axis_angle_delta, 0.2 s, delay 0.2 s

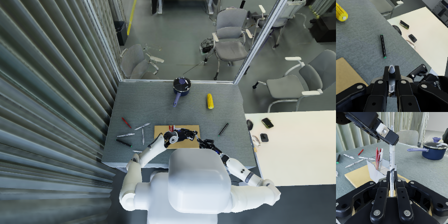R 354 -145 174, 70 70 -18, 71 -71 0, 10. L 387 -112 238, 33 -82 -46, -67 -55 50, 10. Camera 2 47 1259, 47 3 -88, 3 -100 -2

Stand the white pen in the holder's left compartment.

right position: 0.1 0.0 0.2; rotation: 0.81 -0.49 -0.32 0.6; gripper: 3.4
left position: 0.0 0.0 0.0; gripper: 0.0
